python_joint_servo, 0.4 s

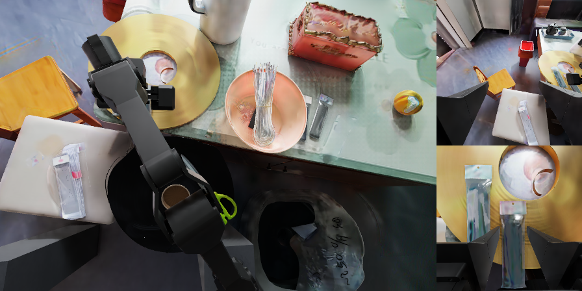R joints 30 138 118 -53 10 28, 480 -64 33, 33 0 -94, 0 -100 0, 47. L joints 1 69 74 -44 -1 1, 351 314 287, 78 2 -63, 1 -100 -2, 86. Camera 230 -192 602, 20 -14 -97, -3 -99 14
right.servo_j([0.517, 2.414, 2.066, -0.927, 0.167, 0.493])
right.gripper.move(0.047)
left.servo_j([0.022, 1.204, 1.288, -0.767, -0.010, 0.022])
left.gripper.move(0.086)

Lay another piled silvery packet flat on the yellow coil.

right.servo_j([0.474, 2.306, 2.025, -0.965, 0.160, 0.474])
right.gripper.move(0.048)
